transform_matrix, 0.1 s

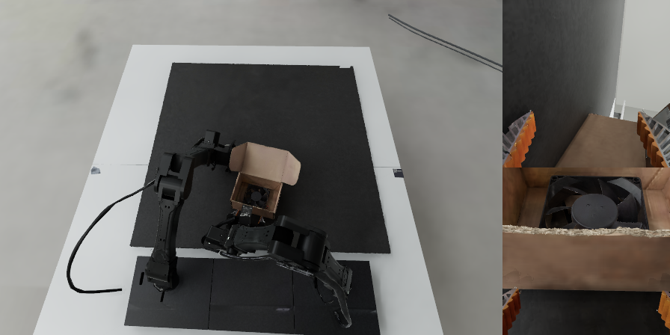R 234 18 39, 76 -21 -62, -25 -97 2, 90. L 459 27 38, -5 -95 -29, -1 -29 96, 65. Camera -80 -14 1024, 47 3 -88, 2 -100 -2
right matrix: 0.603 -0.250 0.757 0.234 -0.142 -0.968 -0.206 0.018 0.785 0.017 -0.619 0.039; gripper: 0.090
left matrix: 0.999 -0.010 -0.053 0.459 -0.053 -0.293 -0.955 0.027 -0.006 0.956 -0.293 0.038; gripper: 0.065

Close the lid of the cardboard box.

right matrix: 0.567 -0.258 0.782 0.242 -0.138 -0.966 -0.218 0.016 0.812 0.016 -0.584 0.050
left matrix: 0.999 -0.034 -0.008 0.474 -0.017 -0.298 -0.955 0.017 0.030 0.954 -0.298 0.049; gripper: 0.023
